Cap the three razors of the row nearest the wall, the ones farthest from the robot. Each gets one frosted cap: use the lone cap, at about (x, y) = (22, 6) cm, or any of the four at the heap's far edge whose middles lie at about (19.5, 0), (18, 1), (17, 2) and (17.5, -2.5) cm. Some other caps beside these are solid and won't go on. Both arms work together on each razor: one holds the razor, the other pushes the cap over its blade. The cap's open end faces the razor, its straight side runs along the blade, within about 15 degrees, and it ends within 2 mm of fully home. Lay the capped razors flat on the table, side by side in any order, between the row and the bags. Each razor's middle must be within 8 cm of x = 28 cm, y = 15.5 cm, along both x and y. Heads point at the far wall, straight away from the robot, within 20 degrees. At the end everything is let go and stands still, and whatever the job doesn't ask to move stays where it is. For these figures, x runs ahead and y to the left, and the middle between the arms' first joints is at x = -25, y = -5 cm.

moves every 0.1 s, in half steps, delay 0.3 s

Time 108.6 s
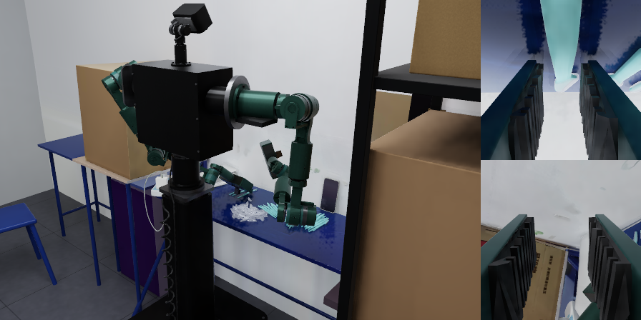C520 R530655704493516598533594487026e537655560 L512724757553564556428501569019e407650699

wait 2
L498486496
L495472494
L488456489
L485442484
L487458488e475506504
L491478491e483502517
L496490499
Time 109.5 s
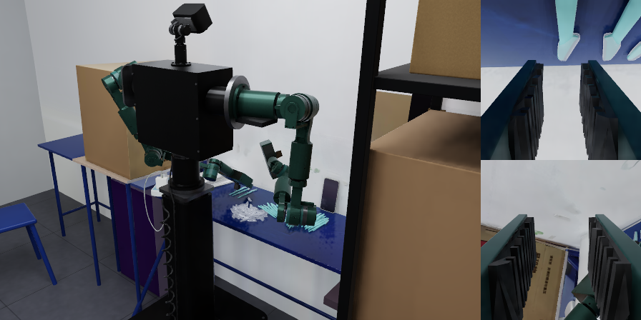C520 R530655704493516598533594487026e537655560 L511715756554563556428500569019e404651698

hold
hold
hold
hold
hold
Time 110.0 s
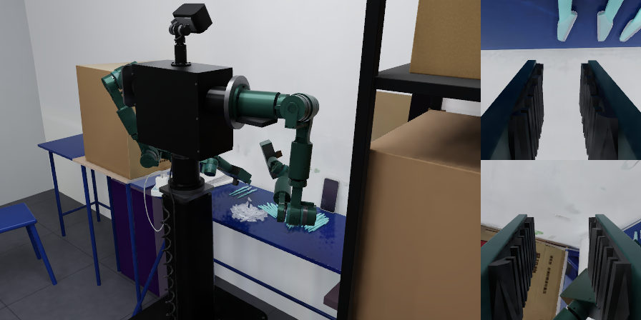C520 R530655704493516598533594487026e537655560 L510710755554563556428501569019e401652699

hold
hold
hold
hold
hold
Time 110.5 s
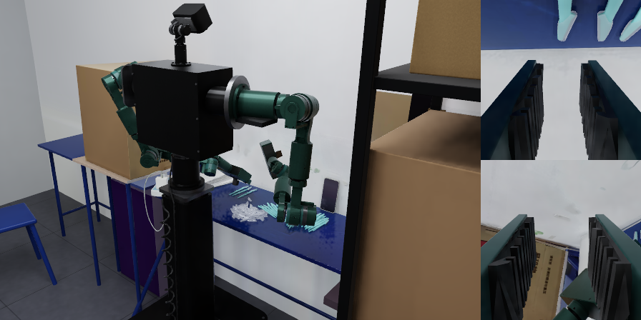C520 R530655704493516598533594487026e537655560 L510710755554563556428501569019e401652699

hold
hold
hold
hold
hold
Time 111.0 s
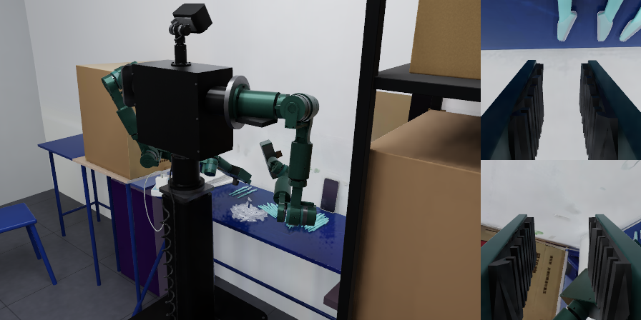C520 R530655704493516598533594487026e537655560 L510710755554563556428501569019e401652699

done
